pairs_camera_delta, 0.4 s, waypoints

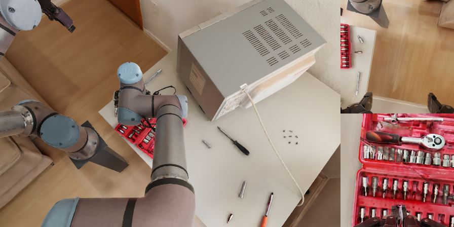R -129 -21 940, 0 35 94, -52 80 -30, 9. L -369 -309 710, 10 21 97, -82 -54 20, 88. Camera 928, 0 -36 -93

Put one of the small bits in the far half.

R: position x=-14 y=-7 z=+25 rotation rx=+0.0 ry=+2.0 rz=+5.0 grip=-9 | L: position x=+1 y=+0 z=+0 rotation rx=-0.1 ry=-0.3 rz=-0.2 grip=-1
